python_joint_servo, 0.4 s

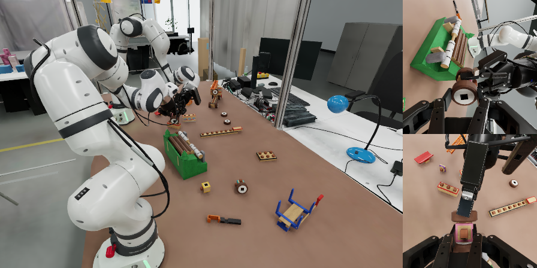R joints -51 -27 121 -127 36 170 -22, 280 77 189, 37 39 -84, 88 -43 19, 32. L joints -18 18 -9 -128 -67 100 63, 299 112 196, -60 -74 -30, -31 -14 94, 51. Camera 53 -936 716, 30 79 -53, 93 -36 0
right.servo_j([-0.896, -0.476, 2.106, -2.218, 0.627, 2.972, -0.380])
right.gripper.move(0.032)
left.servo_j([-0.314, 0.311, -0.159, -2.232, -1.164, 1.744, 1.108])
left.gripper.move(0.051)

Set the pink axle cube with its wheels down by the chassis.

right.servo_j([-0.853, -0.474, 2.046, -2.215, 0.609, 2.932, -0.346])
right.gripper.move(0.000)
left.servo_j([-0.314, 0.310, -0.159, -2.232, -1.164, 1.744, 1.108])
left.gripper.move(0.083)
